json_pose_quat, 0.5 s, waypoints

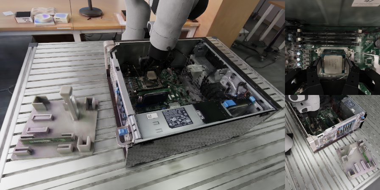R 225 120 73, -13 -9 -99, -48 88 -2, 51. Camera 713 127 466, -67 -4 -74, -19 97 12
{"arm": {"position": [0.225, 0.120, 0.073], "rotation": [0.074, 0.247, -0.966, 0.027], "gripper": 0.051}}

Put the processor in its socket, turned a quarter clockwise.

{"arm": {"position": [0.225, 0.121, 0.069], "rotation": [0.073, 0.243, -0.967, 0.022], "gripper": 0.011}}
